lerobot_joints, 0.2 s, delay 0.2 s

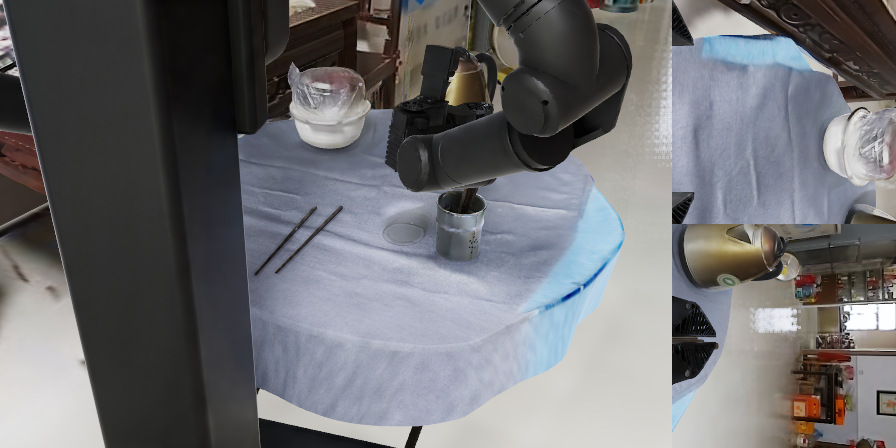R joints 19 -42 41 -103 -25 -29 -60, 367 -297 243, 94 -31 -17, -31 -95 0, 5. L joints 49 15 -3 -116 6 9 1, 256 231 127, 80 -10 -60, -15 -99 -3, 108. Camera -816 -412 729, 81 26 -52, 31 -95 0
{"right_j1.pos": 18.9, "right_j2.pos": -42.0, "right_j3.pos": 40.7, "right_j4.pos": -102.6, "right_j5.pos": -24.6, "right_j6.pos": -28.5, "right_j7.pos": -60.3, "right_grip.pos": 5, "left_j1.pos": 48.7, "left_j2.pos": 14.9, "left_j3.pos": -2.8, "left_j4.pos": -116.0, "left_j5.pos": 6.4, "left_j6.pos": 9.0, "left_j7.pos": 1.5, "left_grip.pos": 100}

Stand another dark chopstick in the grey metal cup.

{"right_j1.pos": 18.8, "right_j2.pos": -41.4, "right_j3.pos": 40.8, "right_j4.pos": -101.5, "right_j5.pos": -24.3, "right_j6.pos": -29.1, "right_j7.pos": -60.1, "right_grip.pos": 0, "left_j1.pos": 48.7, "left_j2.pos": 14.9, "left_j3.pos": -2.8, "left_j4.pos": -116.0, "left_j5.pos": 6.4, "left_j6.pos": 9.0, "left_j7.pos": 1.5, "left_grip.pos": 100}
